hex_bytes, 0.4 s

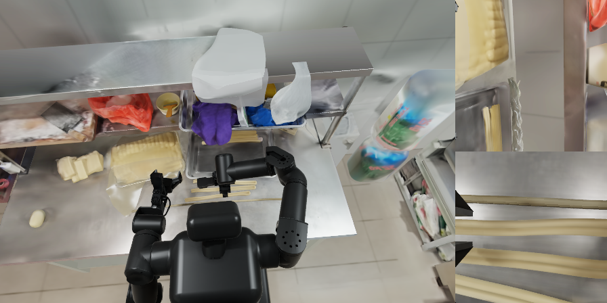R -34 1329 537, 0 100 0, -12 0 99, 27. L -302 1191 599, 8 27 96, 100 -1 -8, 107. Camera 1373, -1 86 51, 100 1 0

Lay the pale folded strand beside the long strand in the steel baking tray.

8027F891B800800800BFC800800800800800800000
